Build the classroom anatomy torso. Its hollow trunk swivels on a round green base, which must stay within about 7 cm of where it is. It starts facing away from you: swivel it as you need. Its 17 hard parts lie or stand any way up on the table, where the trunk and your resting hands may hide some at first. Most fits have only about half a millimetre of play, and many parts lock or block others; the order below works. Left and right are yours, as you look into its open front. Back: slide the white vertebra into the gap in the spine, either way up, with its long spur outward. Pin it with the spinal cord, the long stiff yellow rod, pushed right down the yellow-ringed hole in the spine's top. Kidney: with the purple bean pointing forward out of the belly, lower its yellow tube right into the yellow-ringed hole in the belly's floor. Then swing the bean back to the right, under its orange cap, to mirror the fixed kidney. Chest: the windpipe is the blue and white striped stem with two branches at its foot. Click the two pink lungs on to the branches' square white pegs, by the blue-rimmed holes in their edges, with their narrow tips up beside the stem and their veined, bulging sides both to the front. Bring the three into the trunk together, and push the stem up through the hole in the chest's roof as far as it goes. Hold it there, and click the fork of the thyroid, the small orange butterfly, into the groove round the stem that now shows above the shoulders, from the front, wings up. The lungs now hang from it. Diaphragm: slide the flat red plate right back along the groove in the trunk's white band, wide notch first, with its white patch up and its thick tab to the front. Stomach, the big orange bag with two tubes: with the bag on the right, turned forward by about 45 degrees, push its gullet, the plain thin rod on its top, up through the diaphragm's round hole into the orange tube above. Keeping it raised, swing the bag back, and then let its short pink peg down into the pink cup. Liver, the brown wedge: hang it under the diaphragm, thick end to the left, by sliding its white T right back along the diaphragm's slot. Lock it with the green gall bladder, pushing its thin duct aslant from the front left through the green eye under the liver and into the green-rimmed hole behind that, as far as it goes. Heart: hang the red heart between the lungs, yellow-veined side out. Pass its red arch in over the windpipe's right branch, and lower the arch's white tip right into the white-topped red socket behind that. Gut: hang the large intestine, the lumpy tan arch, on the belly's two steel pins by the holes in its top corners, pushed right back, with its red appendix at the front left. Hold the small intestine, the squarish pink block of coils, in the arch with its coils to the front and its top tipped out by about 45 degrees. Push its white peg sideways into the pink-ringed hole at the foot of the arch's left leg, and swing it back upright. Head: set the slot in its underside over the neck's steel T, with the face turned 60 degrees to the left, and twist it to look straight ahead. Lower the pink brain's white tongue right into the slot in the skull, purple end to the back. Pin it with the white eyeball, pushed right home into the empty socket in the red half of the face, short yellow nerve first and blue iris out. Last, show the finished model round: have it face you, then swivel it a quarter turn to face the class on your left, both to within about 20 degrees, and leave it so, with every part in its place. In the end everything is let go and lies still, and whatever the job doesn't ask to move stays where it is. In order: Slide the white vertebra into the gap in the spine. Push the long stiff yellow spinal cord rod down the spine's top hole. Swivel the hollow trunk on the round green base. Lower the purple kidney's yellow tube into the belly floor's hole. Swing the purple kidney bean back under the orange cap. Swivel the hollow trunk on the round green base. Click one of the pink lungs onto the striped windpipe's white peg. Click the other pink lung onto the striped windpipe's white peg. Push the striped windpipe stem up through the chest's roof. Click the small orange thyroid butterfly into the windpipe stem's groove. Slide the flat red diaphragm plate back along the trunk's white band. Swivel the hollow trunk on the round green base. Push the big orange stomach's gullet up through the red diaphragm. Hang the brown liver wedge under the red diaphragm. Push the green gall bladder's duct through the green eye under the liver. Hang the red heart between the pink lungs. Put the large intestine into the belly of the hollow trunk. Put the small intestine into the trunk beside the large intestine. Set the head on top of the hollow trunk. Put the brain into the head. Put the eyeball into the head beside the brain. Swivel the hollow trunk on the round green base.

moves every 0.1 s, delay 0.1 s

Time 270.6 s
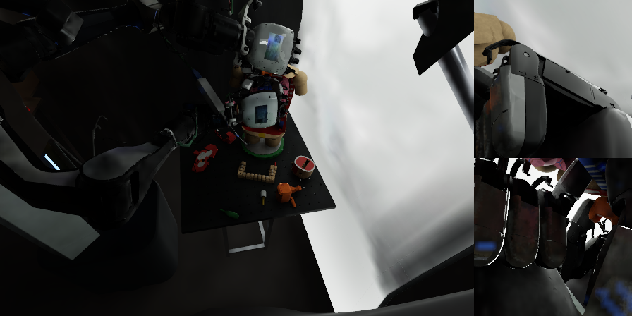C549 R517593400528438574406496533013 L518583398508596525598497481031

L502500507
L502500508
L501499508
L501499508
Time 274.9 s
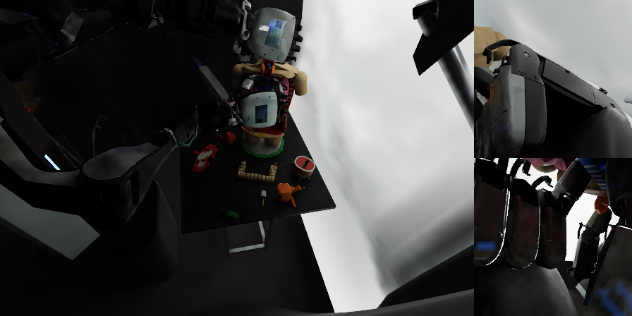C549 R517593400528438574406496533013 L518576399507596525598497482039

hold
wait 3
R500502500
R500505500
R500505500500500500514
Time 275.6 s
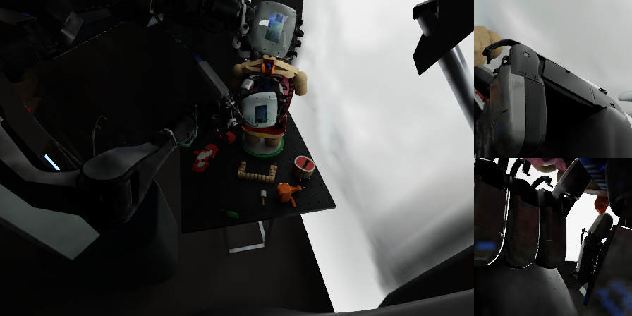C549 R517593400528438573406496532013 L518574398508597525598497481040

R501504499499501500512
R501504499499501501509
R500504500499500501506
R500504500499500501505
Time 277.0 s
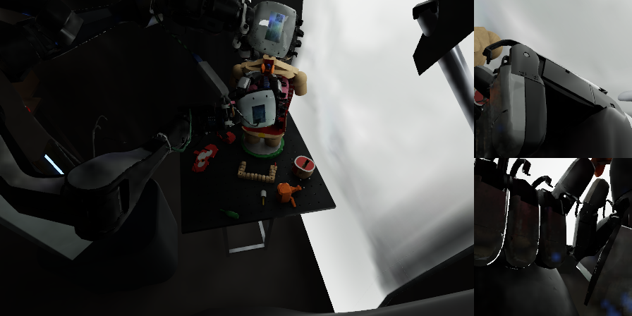C549 R515586395524433570405500532017 L518574398508597524598497481040

R498525490494500507500
R499526493494500507500
R500527495494501507500
R500528497494501507500
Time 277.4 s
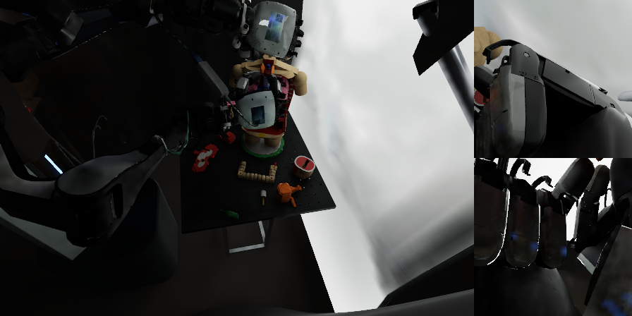C549 R514585392523432570405500532017 L518574398508597525598497481040

R500527499494500506500
R500527499494500507500
R501527498494500507500
R500519499496500505500
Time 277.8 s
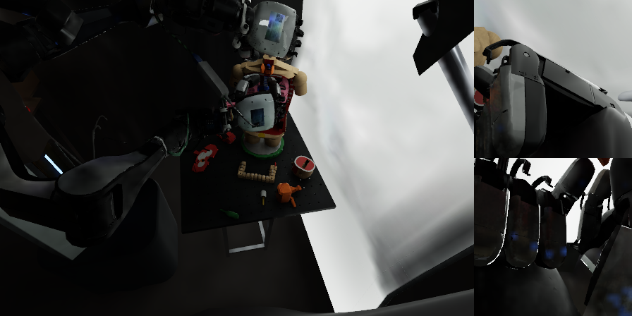C549 R514588392525434571405498532017 L518574398508597525598497481040

R500510499497500502500
R500505499
R500503500
R500502500
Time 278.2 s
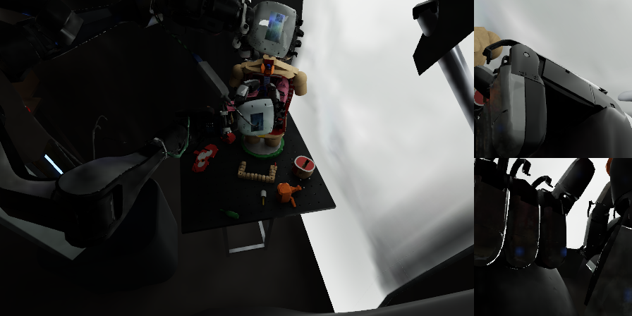C549 R514591392527437573405497532017 L518574398508597525598497481040

hold
hold
hold
R500508489495497498500 L487495496502506498489
R499516479489495497500 L473491492503512497489
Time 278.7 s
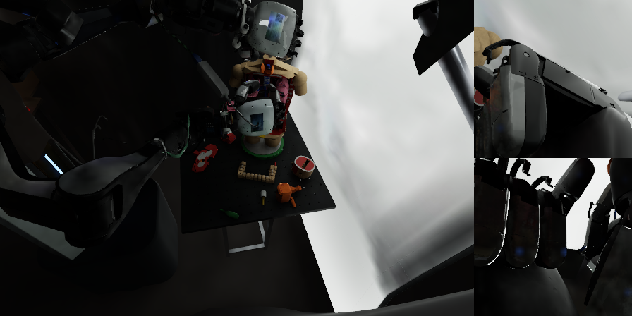C549 R514592392526438574405498531017 L518574398509596525598497480040

R502515476489496497500 L473492492503511497493
R501515472488496497500 L477496494503512496500
R498519470485494497500 L479502495504515495500
R499514476490497498500 L486503499503511497500
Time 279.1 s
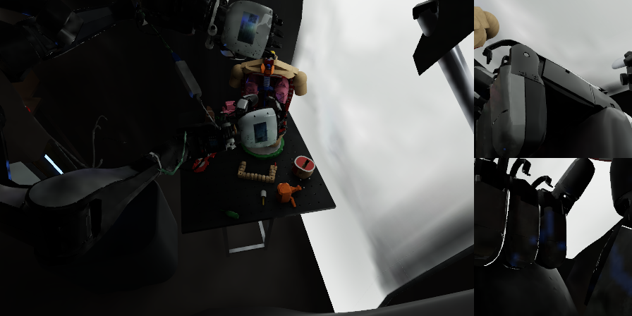C549 R513599384517450585403506523017 L509572395518594527593493464033

R499514475489497499500 L490507498503511497500
R495517473486495498500 L491510496503514495500
R495513480490496499500 L492509497502511497500
R497514475489497500500 L493511497502511497500
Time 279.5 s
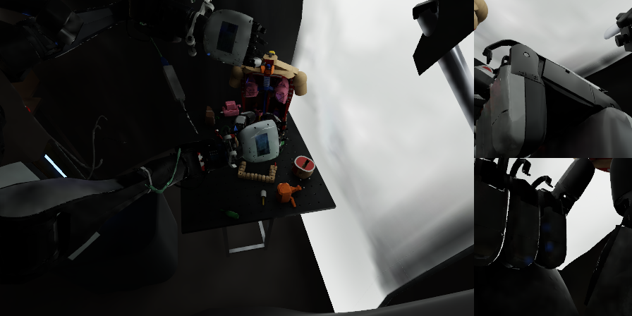C549 R511606376511464593402510515017 L504574393528592528585490448033

R494517473486495500500 L494512495503514495500
R496514477489497500500 L495511497502511496500
R495513474489498500500 L494513496501511497500
R492516472486496500500 L495514494502513496500
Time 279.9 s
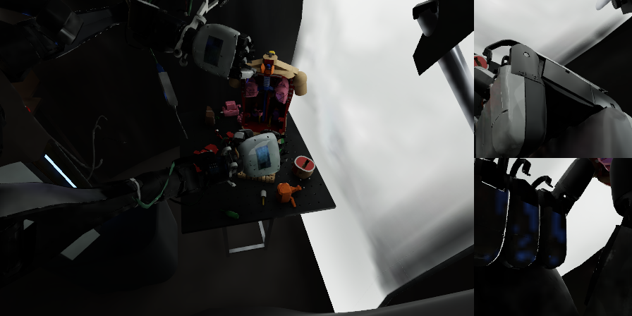C549 R509611367506479598401512509017 L503578391537589525575488434033

R493514477489497501500 L495512496502511497500
R494512474489498501500 L494514495502511497500
R492514471486496501500 L494515494502513496500
R493512475488497502500 L495513495502511497500
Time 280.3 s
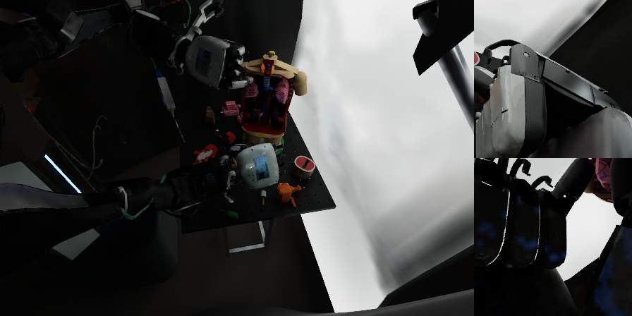C549 R506617358501495600401512501017 L501583388546586521562486423033

R494511472489498502500 L493515496501511497500
R491512470487497502500 L492516495502513496500
R492512473488498502500 L492515495502512497500
R492509472488499502500 L491517496501511497500
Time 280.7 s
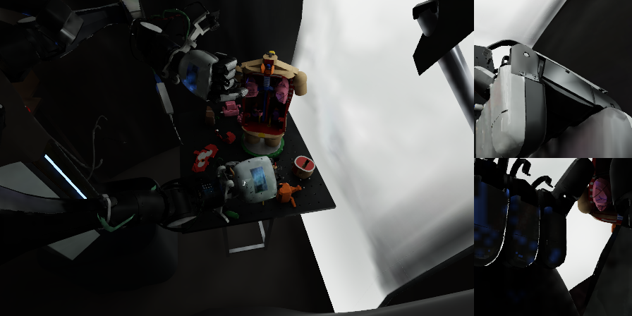C549 R503623348496512599400508495017 L499589385554583515547486413033

R490511469486498502500 L490518496502513496500
R491509472488498502500 L490516497502512497500
R496504483494499501500 L487519498502513498500
R499500494 L484523497503516497500
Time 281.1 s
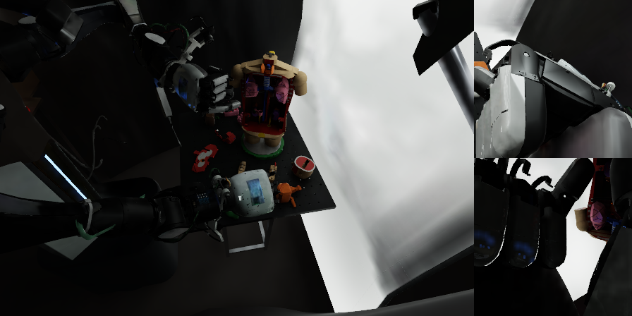C549 R499627338493527596400504492017 L495595383560580508531486406033

L479530499503518498500
L478532501503518498500
L486520503502511499500
L486520505501510501500
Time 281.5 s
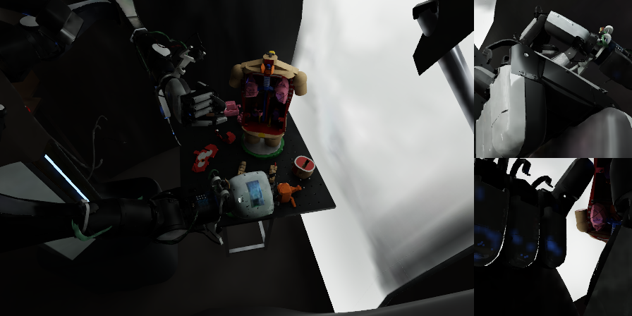C549 R499627337493528596400504492017 L487605382563577497507490401033

L482522505503513499500
L483523506503511500500
L483524508502510501500
L481526509502511502500
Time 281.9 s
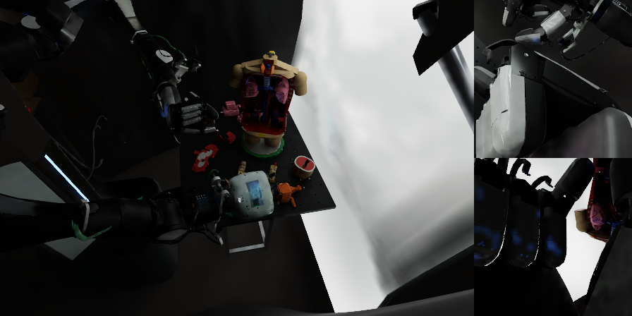C549 R499627337493528596400504492017 L480613383563577489491493401033

L479528510503512503500
L480528512503511502500
L480528514503510503500
L479530515504510504500
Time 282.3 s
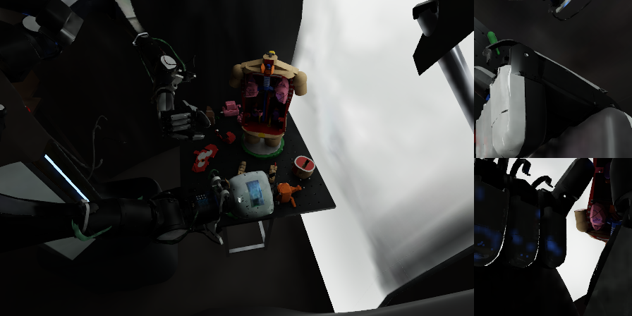C549 R499627337493528596400504492017 L472623386558579481475496403033

L488518510502506502500
L489519510502505503500
L486524512503506504500
L484528514504507505500
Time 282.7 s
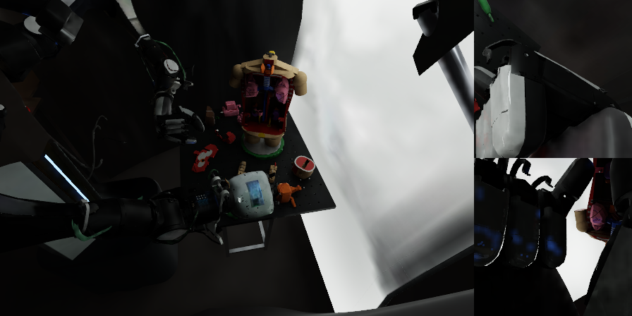C549 R499627337493528596400504492017 L466632390553582479465498406033

L490520510502505503500
L493516507502503502500
L494516506502502503500
L494516506502502503500
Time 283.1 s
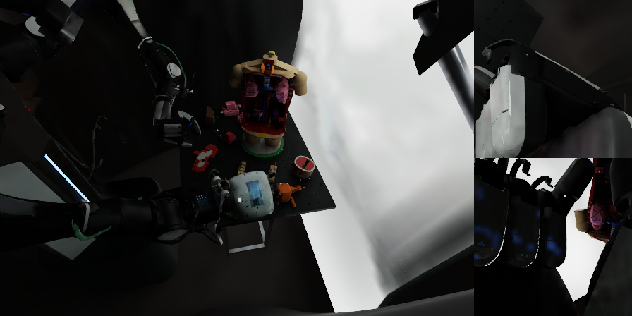C549 R499627337493528596400504492017 L462640395548585479460500408033

L496513506501502502500
L496511504501502502500
L497509503
L497507502
